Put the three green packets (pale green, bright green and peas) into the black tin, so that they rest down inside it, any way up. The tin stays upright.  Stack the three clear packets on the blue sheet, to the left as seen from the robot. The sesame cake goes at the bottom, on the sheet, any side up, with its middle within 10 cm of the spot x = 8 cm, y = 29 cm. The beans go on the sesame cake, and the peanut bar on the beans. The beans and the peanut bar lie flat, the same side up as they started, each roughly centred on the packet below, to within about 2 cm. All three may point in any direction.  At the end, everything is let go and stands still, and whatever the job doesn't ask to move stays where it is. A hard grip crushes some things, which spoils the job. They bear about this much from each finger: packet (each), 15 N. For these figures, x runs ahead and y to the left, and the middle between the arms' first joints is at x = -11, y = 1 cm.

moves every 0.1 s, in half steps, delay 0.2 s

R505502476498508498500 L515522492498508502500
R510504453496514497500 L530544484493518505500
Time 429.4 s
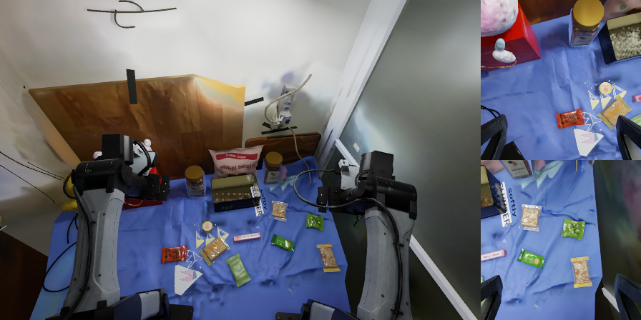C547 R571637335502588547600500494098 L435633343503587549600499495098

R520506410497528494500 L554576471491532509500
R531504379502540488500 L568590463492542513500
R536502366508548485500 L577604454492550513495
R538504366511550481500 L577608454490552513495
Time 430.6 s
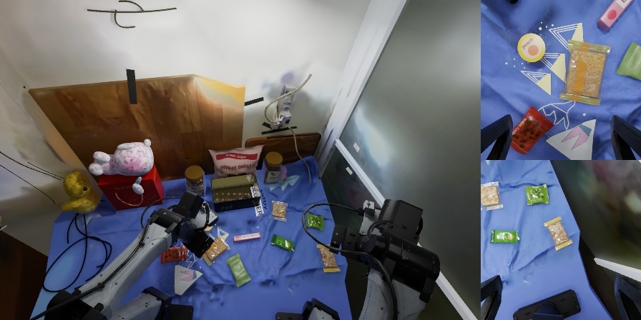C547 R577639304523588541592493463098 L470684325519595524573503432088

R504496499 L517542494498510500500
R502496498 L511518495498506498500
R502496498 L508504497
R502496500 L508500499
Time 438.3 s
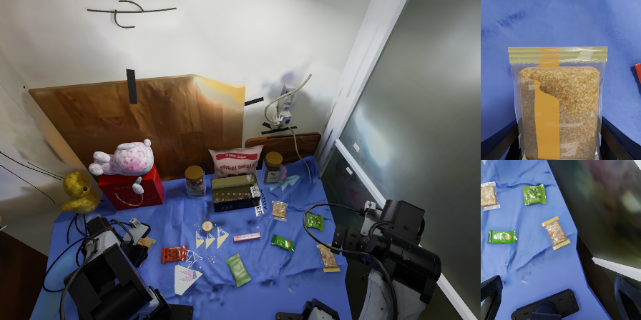C547 R578639304525588540592492462098 L411705321506596527595503468062

L513508496
L504504499
hold
hold
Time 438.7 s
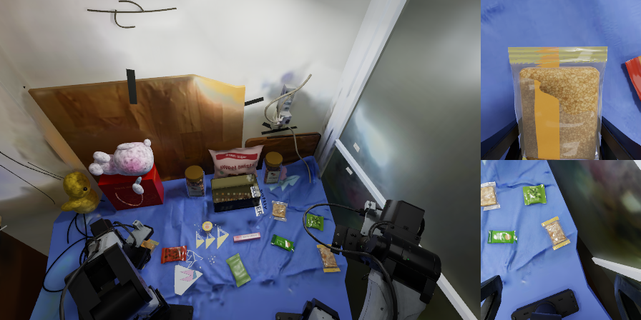C547 R578639304525588540592492462098 L413707320508596526594501467062

hold
hold
hold
L500498500500500500527
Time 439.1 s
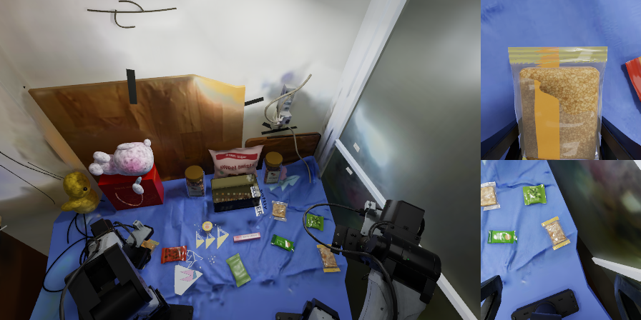C547 R578639304525588540592492462098 L413707320508596526594501467062

L500498500500500500527
L490470497500502500513
L479442491
L488396496503512505500
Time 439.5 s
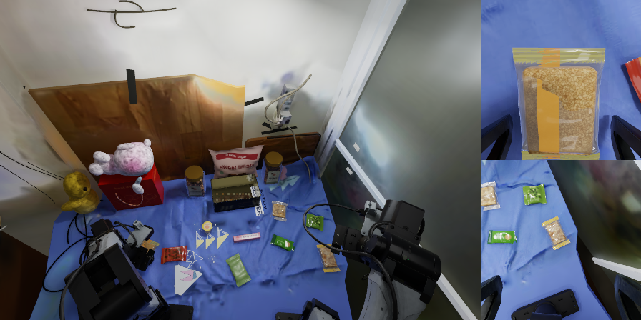C547 R578639304525588540592492462098 L413707320509596525594500467088

L493362509510522514500
L548388519510540517500
L597428527508554517500
L636468523500560512495
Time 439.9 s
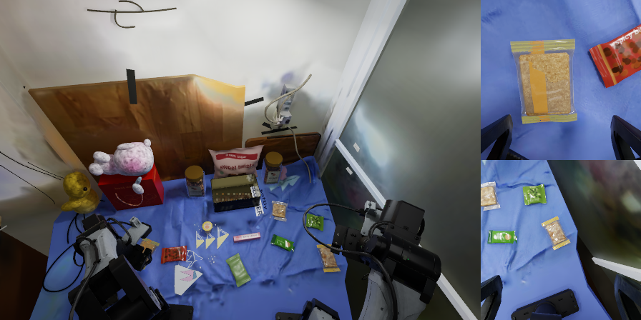C547 R578639304525588540592492462098 L417694317513597522592497461088

L643484515496552512495
L646496510493546509495
L644502508493540509500
L643504515495538507495
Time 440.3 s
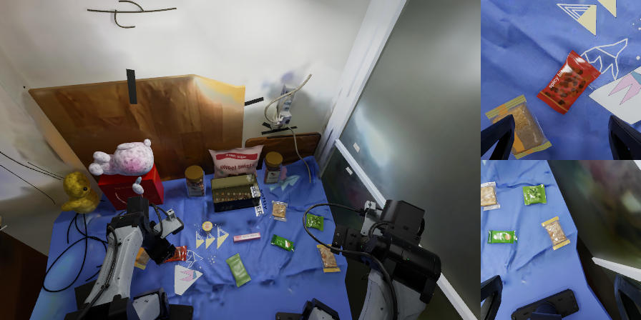C547 R578639304525588540592492462098 L442687321517597518568502427084

L644500526497538508500
L648492538501540504500
L651490545504542503500
L653490547504544501495
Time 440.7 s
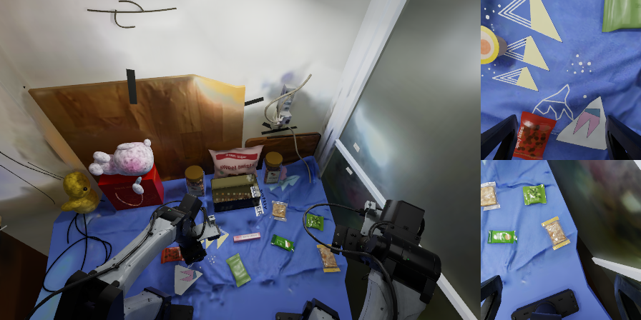C547 R578639304525588540592492462098 L469690321518598506541498409079

L657492550506548497495
L660492554507552495495
L662494552507556493500
L665496551505560491500
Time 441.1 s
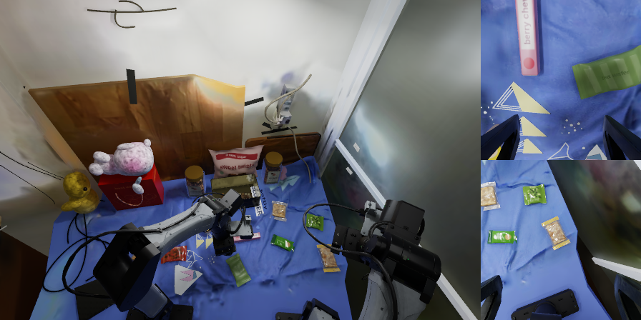C547 R578639304525588540592492462098 L495691326519598500515497401074

L662496544504562488500
L660500542504564488495
L658500540506564487495
L619518518506548489500
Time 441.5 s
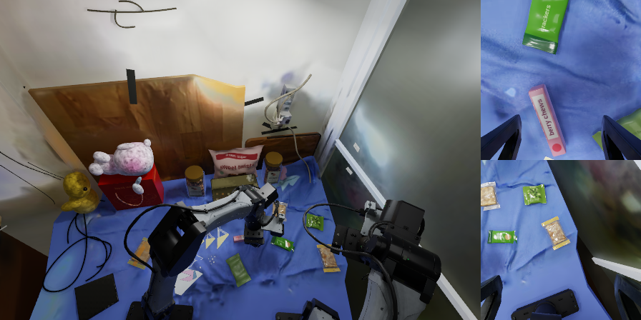C547 R578639304525588540592492462098 L523693333522597494485497401071

L579534499505532491500
L537524495503518494500
L522508505503510496500
L511496512503506496500
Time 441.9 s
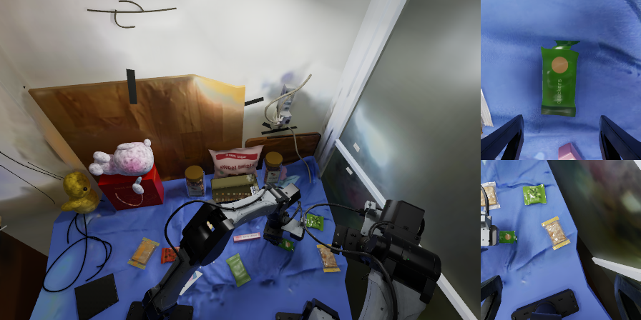C547 R578639304525588540592492462098 L540698334524597489463499407068

L510494514505504497500
L510496514
L508496513
L507498511
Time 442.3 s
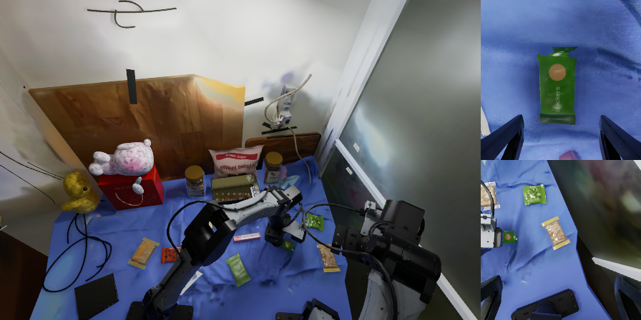C547 R578639304525588540592492462098 L541698334524596489461499408068

L503500506
L501500506
L499500504
hold
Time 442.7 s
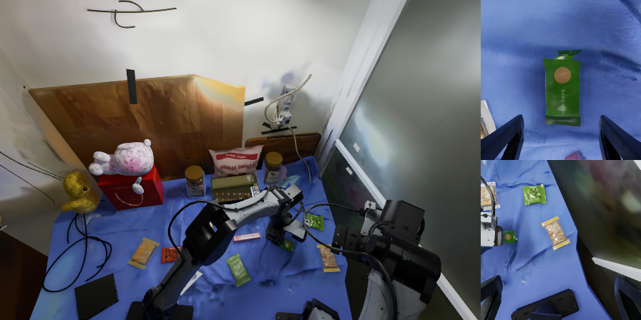C547 R578639304525588540592492462098 L542698335525596489459500409068

hold
L507518495
L514536488
L514548484
L507558475495496505500
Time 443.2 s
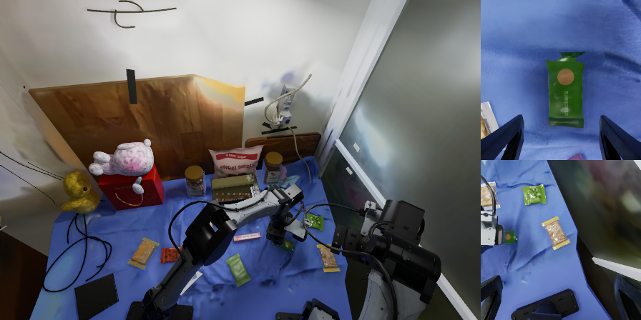C547 R578639304525588540592492462098 L543698336527596491459502409068

L500558474495496507495
L495554479495496509495
L490540483495496509495
L488528484495496507495
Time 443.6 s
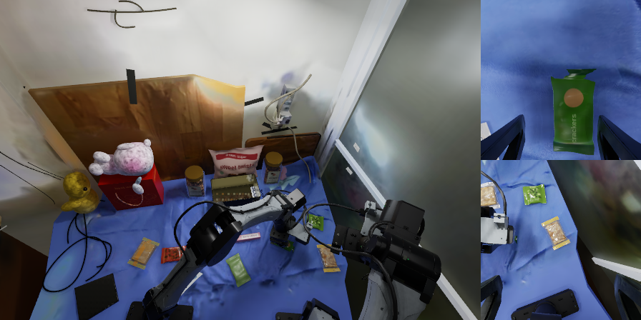C547 R578639304525588540592492462098 L547704335529595492459504409064

L490520486497496506495
L490516485497498506495
L488518484495498507495
L488518484495498507495
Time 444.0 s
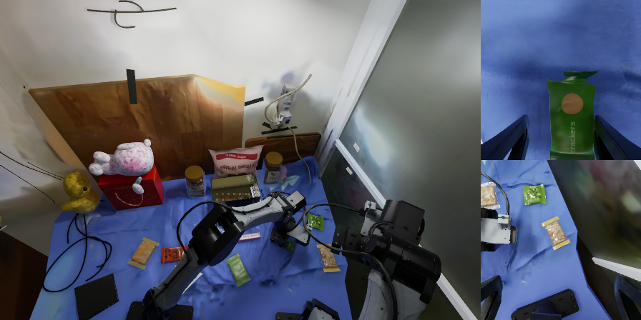C547 R578639304525588540592492462098 L547706335528596491459504409058

L488514486497498506495
L489512488497498506495
L495504495500498502495
L502496502500500500495
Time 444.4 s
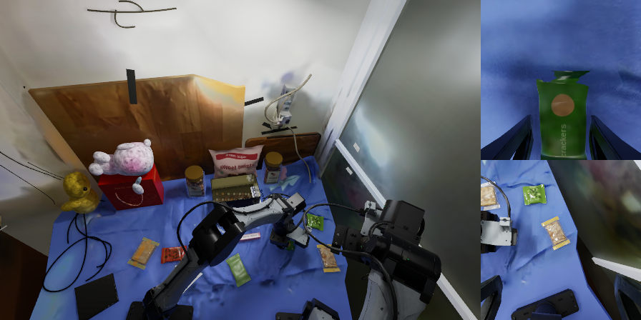C547 R578639304525588540592492462098 L546708333526596490460501408050

L500498502500500500495
L502496502
L502496502
L502496502
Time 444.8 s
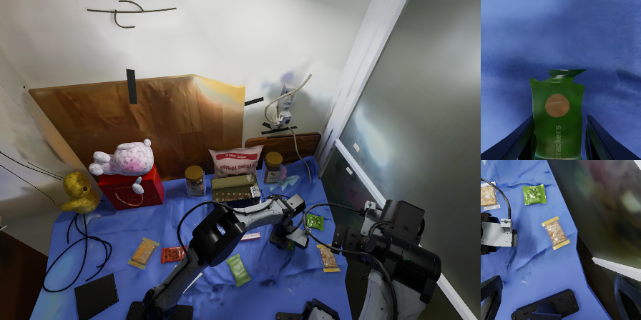C547 R578639304525588540592492462098 L546709333525596490460500408044

L502496502
L502496502
L502496502
L502496502
L504496503
L504496503500500498495
L504496503500500498495
L504496503500500498495
L504496503500500498495
L502498502500500498495
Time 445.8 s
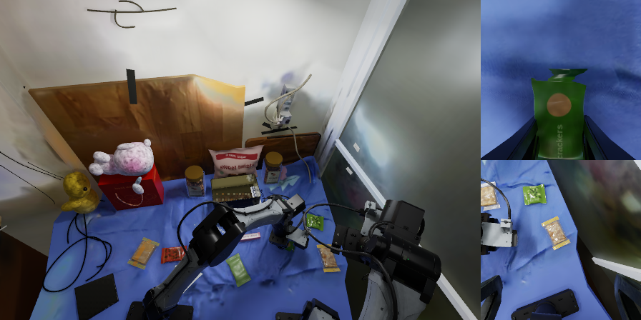C547 R578639304525588540592492462098 L546709333525596490460500408038

L502498502500500498495
L502498500500500500495
L502498500500500500509
L493464507
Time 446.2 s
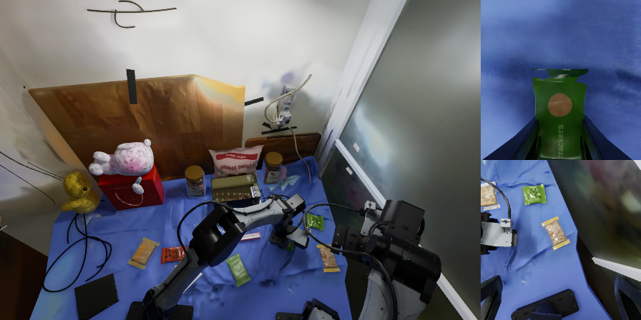C547 R578639304525588540592492462098 L546708333525596490460500408036

L485432510
L480394528505498497500
L477362549509496493500
L483384548510496489500
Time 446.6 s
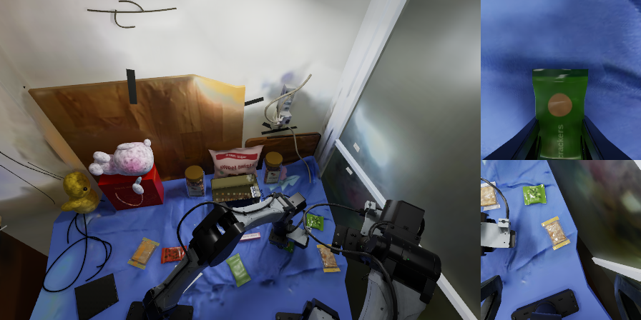C547 R578639304525588540592492462098 L544705332521597487460496408036

L495416538512498485500
L498452516509500491500
L497470504505502495500
L497470504505502495500
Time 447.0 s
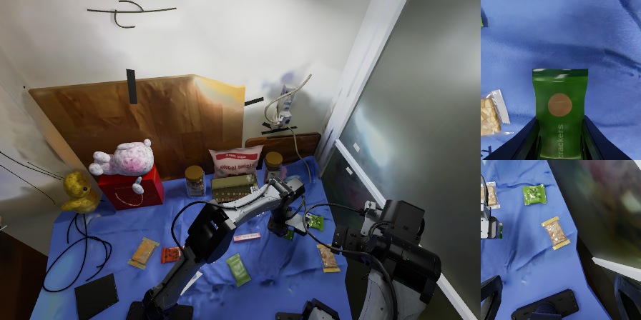C547 R578639304525588540592492462098 L542692337523597489463499407036

L497470504505502495500
L497472504505500497500
L495476503
L497486504
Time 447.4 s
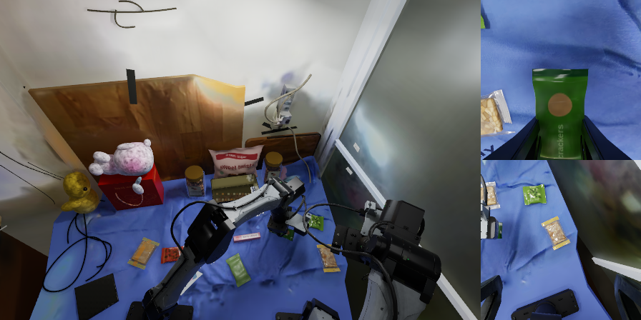C547 R578639304525588540592492462098 L542691337524597490462500408036

L497496504
L497502504
L497502504
hold
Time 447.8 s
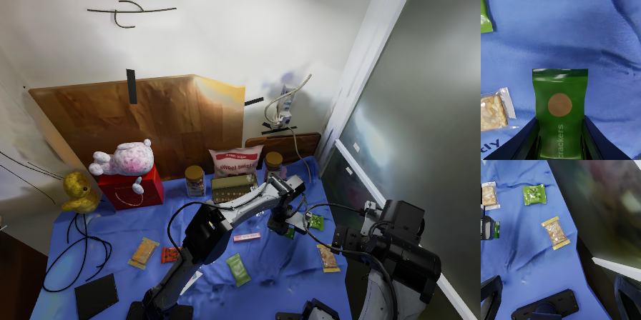C547 R578639304525588540592492462098 L542689337525596491462501408036

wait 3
L483490518502496500500
L467480534504492501500
L438472568510480499500
L419466594518470500500
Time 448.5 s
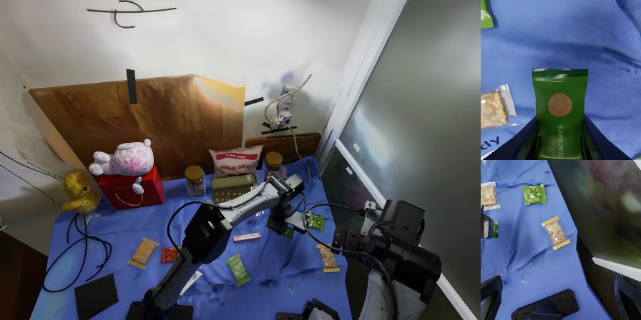C547 R578639304525588540592492462098 L540689339524597491463501407036

L403470606520464501500
L398486609520460503500
L402498610518456504500
L406502610516454504500
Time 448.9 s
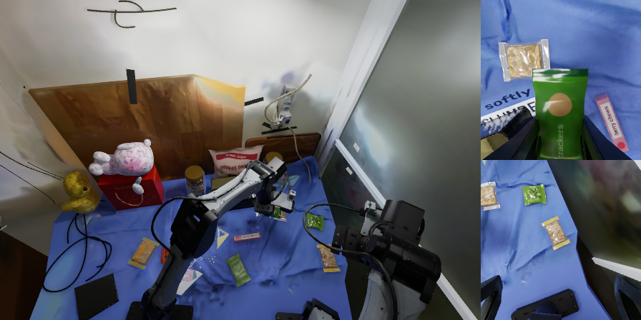C547 R578639304525588540592492462098 L528681356528596506479512403036

L416508612514456500500
L426510617517456496500
L450538604513466496500
L470572587508472497500
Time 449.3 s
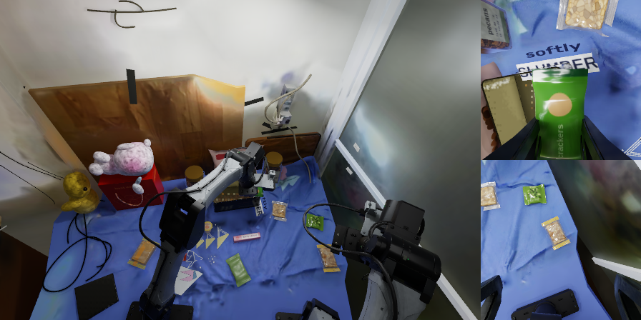C547 R578639304525588540592492462098 L513678375525594522502523403036

L493614554498484502500
L502640527489490505500
L503648506485494508500
L500646500485496508500
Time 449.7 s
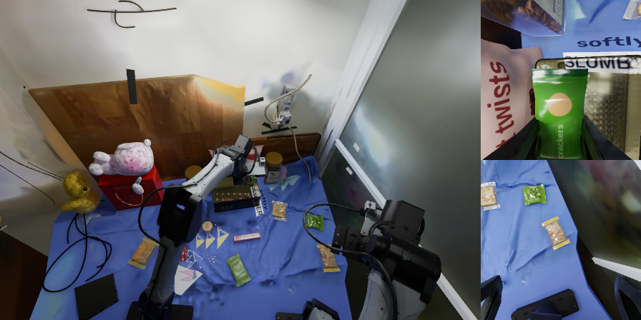C547 R578639304525588540592492462098 L509681391526589537516534407036

L499626496485496506500
L497608492485496506500
L496586487487496506500
L494574485487498506500
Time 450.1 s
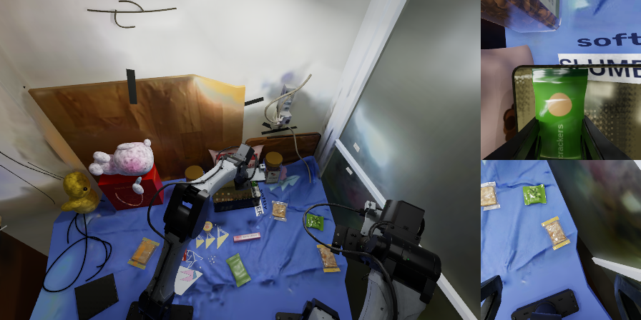C547 R578639304525588540592492462098 L510694394526590536516533407036

L492568485487498506500
L494566485487498506500
L494566485487498506500
L494566485487498506500
L494556485489498505500
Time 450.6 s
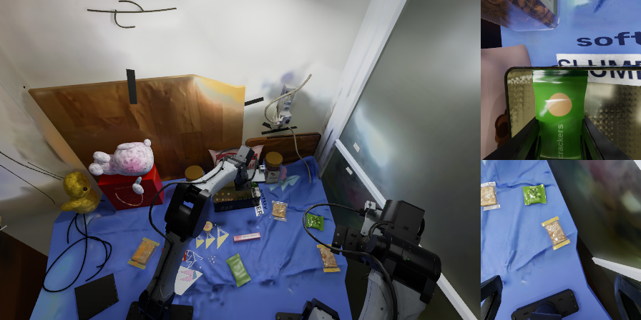C547 R578639304525588540592492462098 L510696394525590536516532407036

L495534489494498503500
L501510496
hold
hold
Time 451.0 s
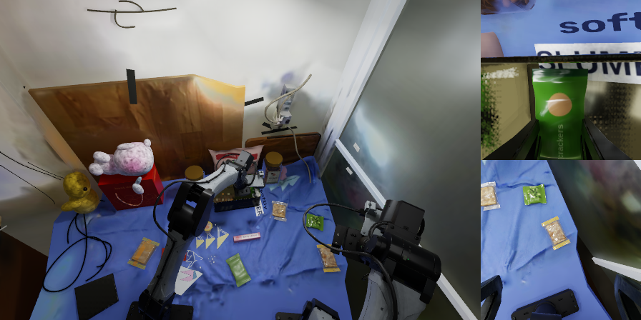C547 R578639304525588540592492462098 L509704392522593531516527405036

hold
hold
hold
L502498500500500500516
L502498500500500500516
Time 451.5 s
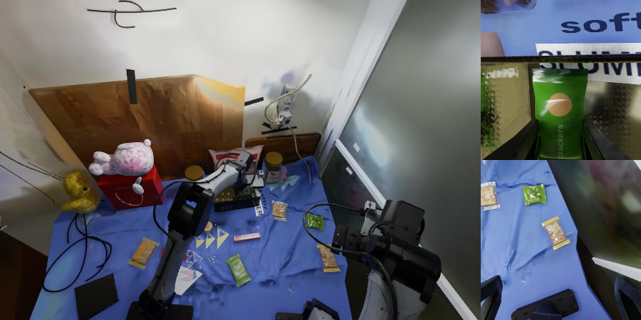C547 R578639304525588540592492462098 L509704392522592531517528405036

L499472496502500498508
L497444492
L494400485505498497500
L494354483509498493500
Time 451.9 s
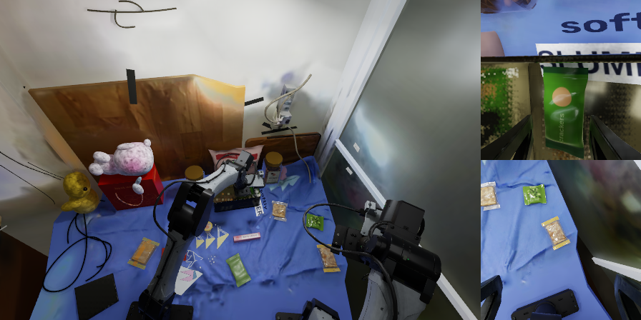C547 R578639304525588540592492462098 L509704392522593530517527405051

L506308487518492486500
L518286488523486483500
L546320472515460482509
L575366454505440478509
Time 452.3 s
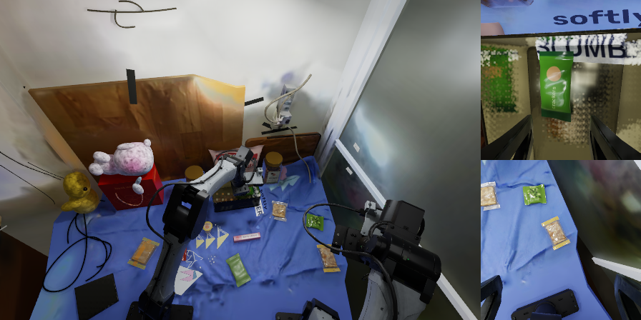C547 R578639304525588540592492462098 L506691387520594528519524405051

L599442439495420475512
L605494438489404474508
L597522439490392472512
L593542440490386472508
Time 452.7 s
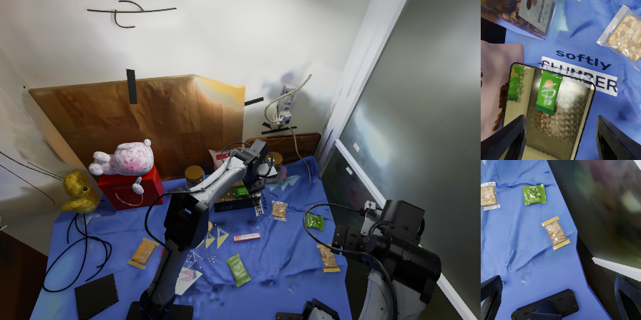C547 R578639304525588540592492462098 L519676378520592533545522413065

L587556439492386473511
L587558439494386471508
L571562467500406474506
L559562494505424476500
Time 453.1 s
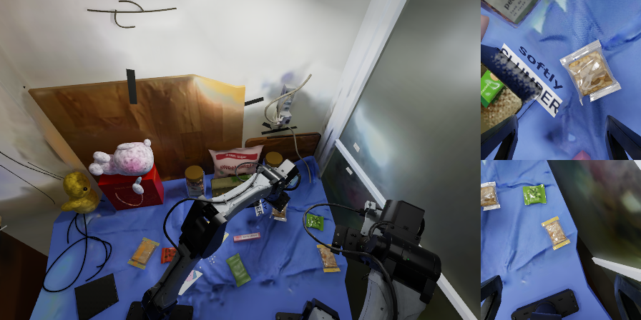C547 R578639304525588540592492462098 L536685366512593535583510445080

L536556519506450485500
L520550533505470491500
L510522528507484495500
L507498519506492497500
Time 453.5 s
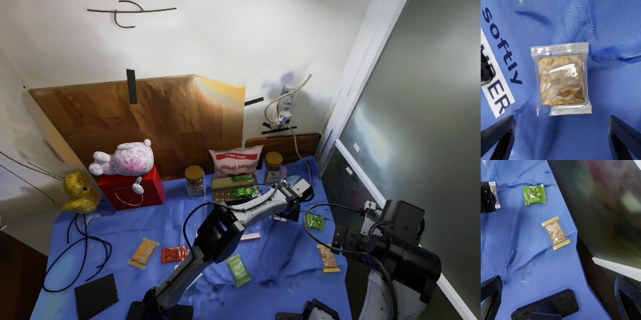C547 R578639304525588540592492462098 L545698362507593537597502476083

L506482517506496497500
L506480517506498497500
L504484515506498499500
L502484514506498499500
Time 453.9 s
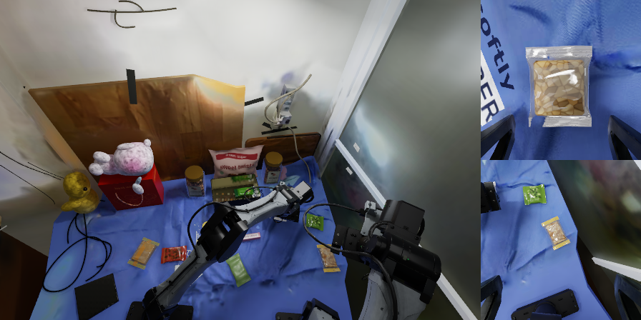C547 R578639304525588540592492462098 L546701364507592538598501479083

L501488510
L497496506
L497498504
hold
